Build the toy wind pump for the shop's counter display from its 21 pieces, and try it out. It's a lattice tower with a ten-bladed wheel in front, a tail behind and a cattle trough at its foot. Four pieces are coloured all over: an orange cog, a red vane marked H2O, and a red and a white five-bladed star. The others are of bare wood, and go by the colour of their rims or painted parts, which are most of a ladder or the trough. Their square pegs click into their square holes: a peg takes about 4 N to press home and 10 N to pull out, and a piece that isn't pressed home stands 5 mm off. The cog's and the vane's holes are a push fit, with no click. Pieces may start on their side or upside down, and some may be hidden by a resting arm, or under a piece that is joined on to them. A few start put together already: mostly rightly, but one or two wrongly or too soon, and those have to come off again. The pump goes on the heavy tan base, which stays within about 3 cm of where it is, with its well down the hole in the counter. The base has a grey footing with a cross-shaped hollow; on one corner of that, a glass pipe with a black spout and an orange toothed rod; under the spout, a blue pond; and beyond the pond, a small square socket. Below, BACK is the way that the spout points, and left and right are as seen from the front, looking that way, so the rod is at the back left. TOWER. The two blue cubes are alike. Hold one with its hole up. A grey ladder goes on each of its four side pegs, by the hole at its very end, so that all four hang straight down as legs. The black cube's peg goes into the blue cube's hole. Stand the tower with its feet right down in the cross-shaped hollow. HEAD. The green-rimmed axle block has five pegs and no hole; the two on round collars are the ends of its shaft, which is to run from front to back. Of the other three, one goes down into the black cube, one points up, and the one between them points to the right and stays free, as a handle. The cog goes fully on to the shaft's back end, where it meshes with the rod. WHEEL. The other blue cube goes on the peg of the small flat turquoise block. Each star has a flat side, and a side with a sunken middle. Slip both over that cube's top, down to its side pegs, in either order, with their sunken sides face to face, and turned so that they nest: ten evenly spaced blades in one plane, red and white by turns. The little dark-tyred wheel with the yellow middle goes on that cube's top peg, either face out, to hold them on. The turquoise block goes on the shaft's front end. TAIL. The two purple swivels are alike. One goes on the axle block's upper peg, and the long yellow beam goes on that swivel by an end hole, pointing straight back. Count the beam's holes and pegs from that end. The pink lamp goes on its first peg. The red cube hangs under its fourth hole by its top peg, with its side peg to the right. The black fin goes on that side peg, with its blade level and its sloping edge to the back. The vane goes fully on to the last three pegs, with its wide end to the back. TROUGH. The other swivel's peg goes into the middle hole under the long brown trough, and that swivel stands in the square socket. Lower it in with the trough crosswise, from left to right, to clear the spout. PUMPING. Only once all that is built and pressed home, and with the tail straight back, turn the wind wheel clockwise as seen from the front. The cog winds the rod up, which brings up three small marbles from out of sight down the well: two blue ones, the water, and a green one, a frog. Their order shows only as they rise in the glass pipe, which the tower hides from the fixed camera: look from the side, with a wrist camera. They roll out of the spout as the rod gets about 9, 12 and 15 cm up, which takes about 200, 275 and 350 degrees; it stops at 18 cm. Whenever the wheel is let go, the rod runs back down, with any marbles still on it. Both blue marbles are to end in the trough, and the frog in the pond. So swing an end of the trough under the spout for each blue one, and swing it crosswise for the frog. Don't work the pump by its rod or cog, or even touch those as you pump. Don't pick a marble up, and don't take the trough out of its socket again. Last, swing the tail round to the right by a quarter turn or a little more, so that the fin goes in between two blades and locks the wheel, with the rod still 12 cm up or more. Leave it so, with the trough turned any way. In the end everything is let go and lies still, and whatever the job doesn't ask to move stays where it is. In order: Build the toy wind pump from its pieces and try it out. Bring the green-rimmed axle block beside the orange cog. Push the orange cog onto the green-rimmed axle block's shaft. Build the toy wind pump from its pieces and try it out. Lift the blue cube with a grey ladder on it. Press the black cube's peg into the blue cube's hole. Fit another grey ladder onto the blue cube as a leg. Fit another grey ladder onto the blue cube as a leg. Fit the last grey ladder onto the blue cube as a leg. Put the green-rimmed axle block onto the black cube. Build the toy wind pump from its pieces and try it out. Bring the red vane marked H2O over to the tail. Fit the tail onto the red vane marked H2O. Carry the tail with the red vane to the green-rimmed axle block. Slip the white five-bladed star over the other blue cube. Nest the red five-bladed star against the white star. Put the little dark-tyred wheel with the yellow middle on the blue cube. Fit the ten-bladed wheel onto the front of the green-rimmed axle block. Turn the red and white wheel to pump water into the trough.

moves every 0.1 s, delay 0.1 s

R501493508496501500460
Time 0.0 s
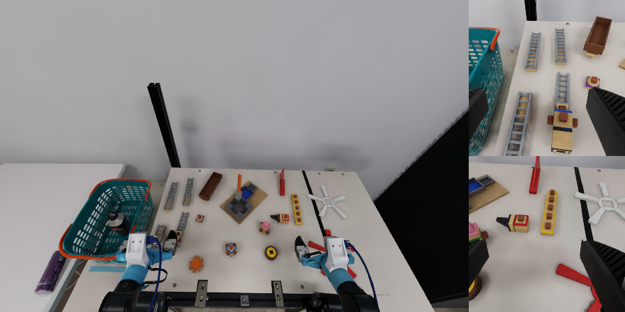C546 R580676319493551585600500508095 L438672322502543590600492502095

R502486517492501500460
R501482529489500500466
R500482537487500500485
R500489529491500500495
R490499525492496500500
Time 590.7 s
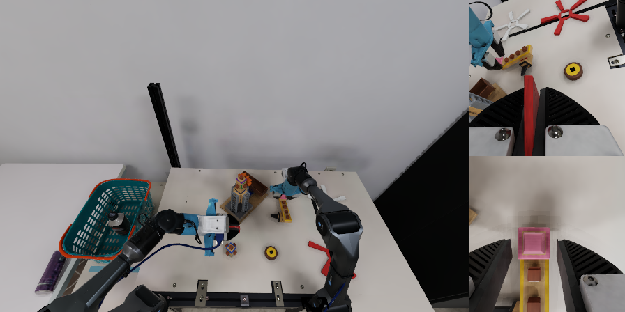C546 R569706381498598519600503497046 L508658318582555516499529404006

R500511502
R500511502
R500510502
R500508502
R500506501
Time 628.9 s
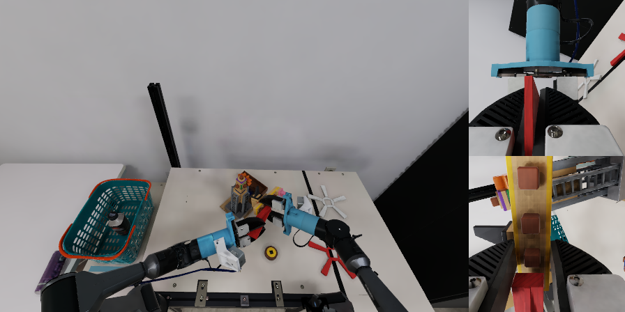C546 R531658341424530558512593466031 L528648315595502530512589456006

L502500500
L502500499
L502500499
L502500499
hold
hold
L502500499
L502500499
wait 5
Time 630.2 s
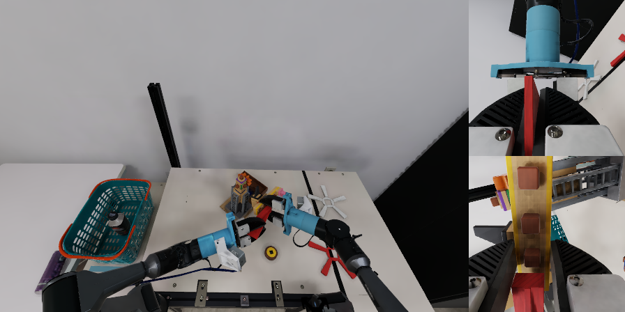C546 R531659341424530558512593466031 L529648315596502529512589456006

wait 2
L503500504
L506501508
L509503511
L511503514500501499496
L508502510
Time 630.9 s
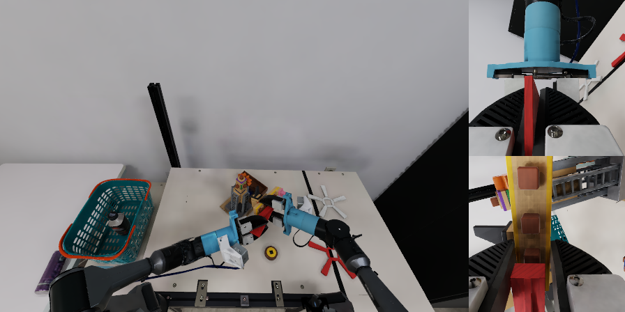C546 R531659341424530558512593466031 L532649318596502529512589455006

L507502509
L506502508
L506502508
L504501507
L503501507
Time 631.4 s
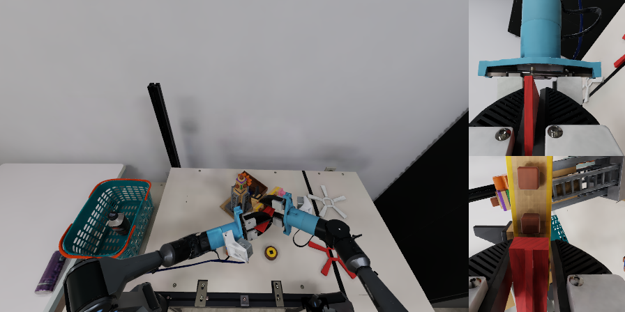C546 R531659341424530558512593466031 L535650321596501528512588455006

L503501507
L504502508
L502501506
L501501504
L500500503
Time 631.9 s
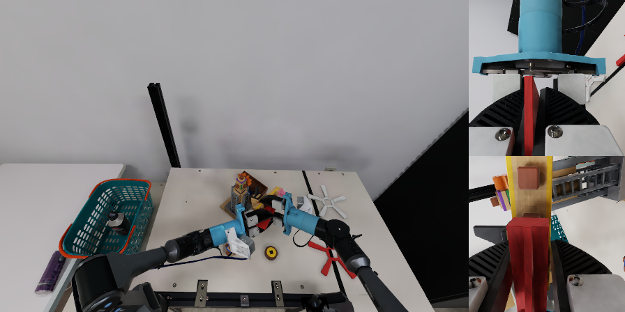C546 R531659341424530558512593466031 L536651324596501528512589455006

hold
hold
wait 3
L499500501501499500496
L498501502
L497501502
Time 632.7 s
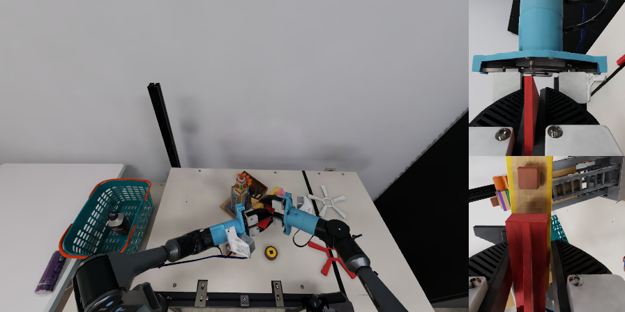C546 R531659341424530558512593466031 L536651324596501528512589456006

L497502503
L496504502
L496505502
L496505502
L496506502
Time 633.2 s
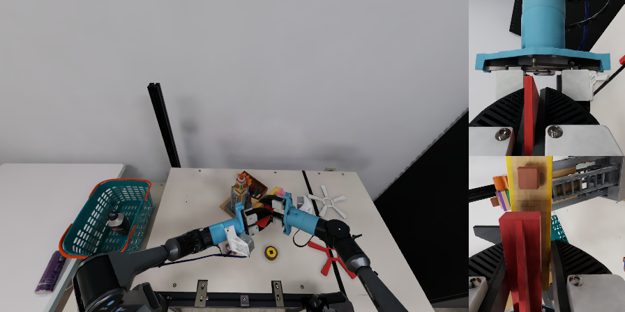C546 R531659342424530558512593466031 L536651325596500528513589457006

L495506503
L495506503
L495507503
L495508504
L494508504
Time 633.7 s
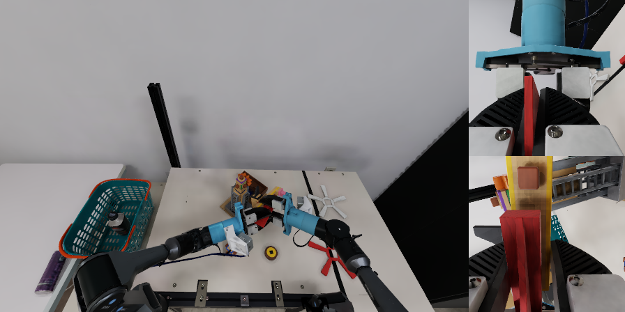C546 R531659342424530558512593466031 L535651325596499527513589457006

L495508504
L495508504499498502496
L495508505499498502496
L495508505499498502496
L495508504498497502496
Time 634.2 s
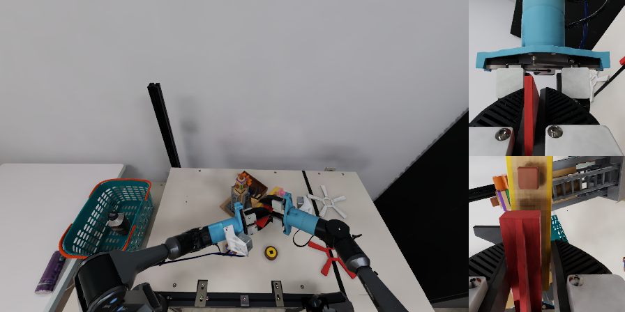C546 R531659342424530558512593466031 L535651325596499526513589457006

L495508505498497502496
L495508505498497502496
L495508505498497502496
L495508505498497502496
L495508505498497502496
L495508505498497502496
L495508505498497502496
L496507504499498502496
L496506504499498502496
L496506504499498502496
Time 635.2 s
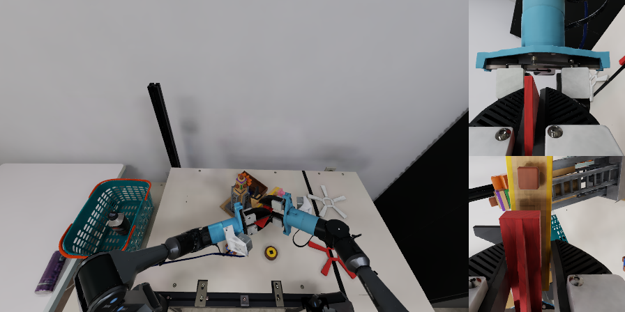C546 R530659341424530557512593466031 L535651325596499527513589457006

L501501500500499501496
L506496496500500500496
L507496495
L508495494
L508494493500500501496
L507494493500499501496
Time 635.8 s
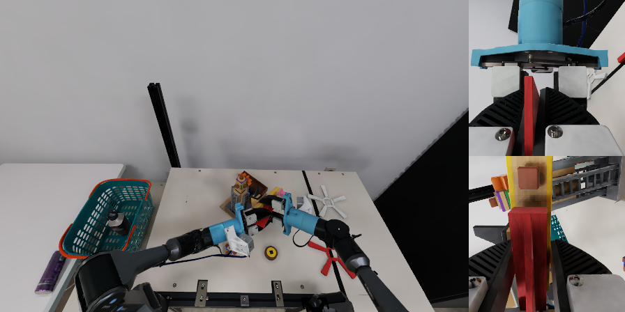C546 R531659342424531558511593466031 L536653325596501529513588455006

L506493494
L505492494
L504492494
L504492494
L504492494
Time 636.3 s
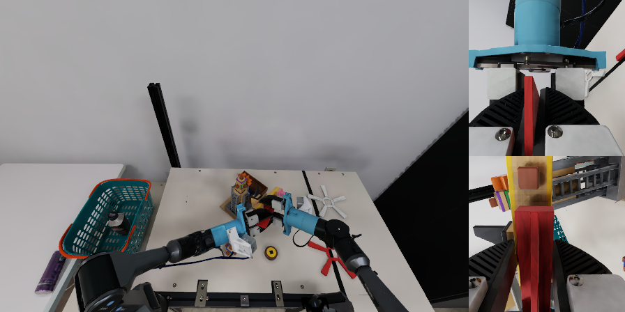C546 R531659342424531558511593466031 L537653325595503531512588454006

L504492494
L503492494
L503492494
L503492495
L503492495
L503492495
L503492495
L503492495
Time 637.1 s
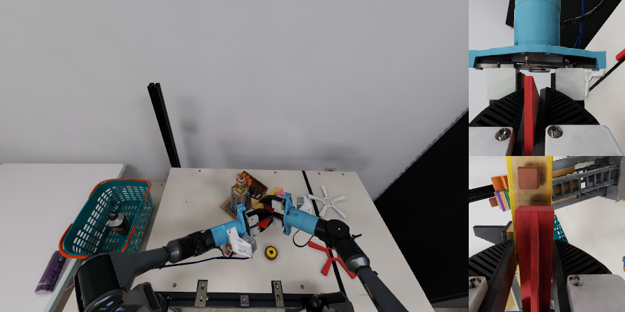C546 R531659341424530558512593466031 L537653325595503531512588455006

L503493495
L502495496
L501497498
L501498498
L501498499
L501498499
L501497499
L501498499
L500498499
L500498499
L500498499
L500498499
L498500500
L495501502
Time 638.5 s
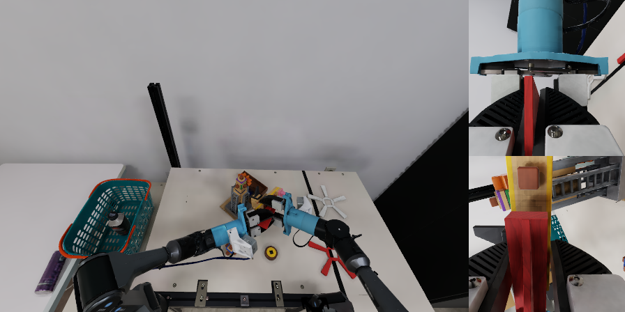C546 R531659341424530558512593466031 L537651324595502530512589455006

L495501502
L495501502
L495502501500501499496
L496502501
L497503500
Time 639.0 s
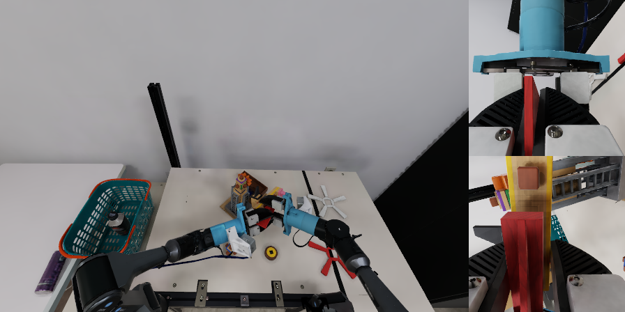C546 R531659341424530558512593466031 L536651325596501529512589456006

L497503500
L497504500
L498504500
L498504500
L498503500
L498503500
L498503500
L498503500
L498503500
L498503500
